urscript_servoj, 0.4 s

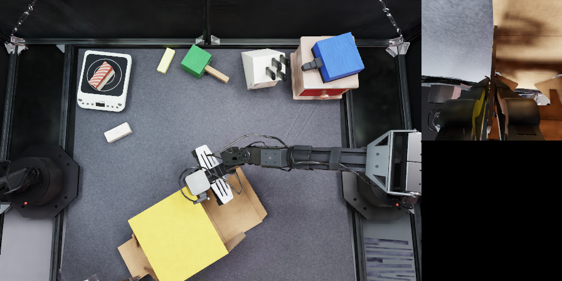R joints -9 18 20 76 25 -103, -14 55 67, -33 67 -67, -88 -47 -4, 3. L joints -68 20 23 54 71 -129, -253 190 61, 42 -65 -63, 85 53 1, 0. Camera -3 -1 857, 14 0 -99, 0 -100 0
servoj([-0.1509, 0.3063, 0.3577, 1.3298, 0.4420, -1.8018]) # right
rq_move(242) # right
servoj([-1.1870, 0.3540, 0.3997, 0.9410, 1.2370, -2.2532]) # left
rq_move(255) # left

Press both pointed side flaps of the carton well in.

servoj([-0.1569, 0.3062, 0.3588, 1.3016, 0.4440, -1.7753]) # right
rq_move(255) # right
servoj([-1.0904, 0.3875, 0.4142, 1.0123, 1.1401, -2.2584]) # left
